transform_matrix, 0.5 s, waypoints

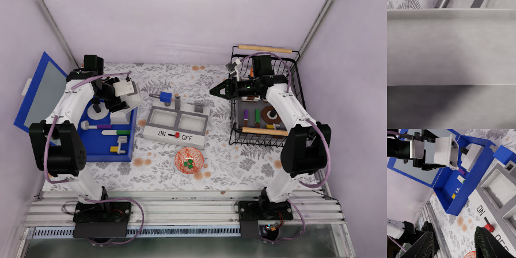R 368 -102 274, 11 93 -34, 50 -35 -79, 30. L 408 248 181, 40 -35 -85, -90 -31 -29, 71. Camera -165 8 937, 50 -4 -87, -2 -100 4
right matrix: 0.860 0.497 0.114 0.368 0.081 -0.353 0.932 -0.102 0.504 -0.793 -0.344 0.274; gripper: 0.030
left matrix: 0.162 -0.904 0.395 0.408 -0.886 -0.310 -0.346 0.248 0.435 -0.294 -0.851 0.181; gripper: 0.071

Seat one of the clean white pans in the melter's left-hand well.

right matrix: 0.974 0.224 0.036 0.367 0.012 -0.209 0.978 -0.065 0.226 -0.952 -0.206 0.241
left matrix: 0.093 -0.878 0.469 0.420 -0.568 -0.434 -0.699 0.165 0.818 -0.202 -0.539 0.224; gripper: 0.060
